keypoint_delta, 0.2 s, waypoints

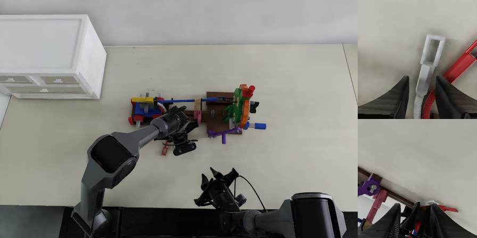R 65 920 164, -26 66 71, -77 30 -56, 29. L -52 964 316, -6 99 10, -95 -3 -32, 25. Camera 989, -4 93 37, 100 4 0

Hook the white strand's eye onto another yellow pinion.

R500500500504499502497501497 L498509502498501497506500502
